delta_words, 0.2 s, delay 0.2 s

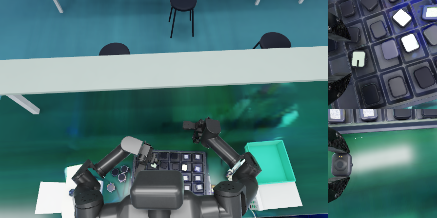R 204 1358 411, -15 99 -1, 13 3 99, 43. L -74 1335 244, 14 99 -2, -93 14 33, 58. Camera 1410, 0 91 42, 100 1 0

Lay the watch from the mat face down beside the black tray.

R right 17 down 46 away 13 tipright 8 close 11 L left 1 down 34 near 3 tipaway 2 cw 3 tipleft 8 open 1
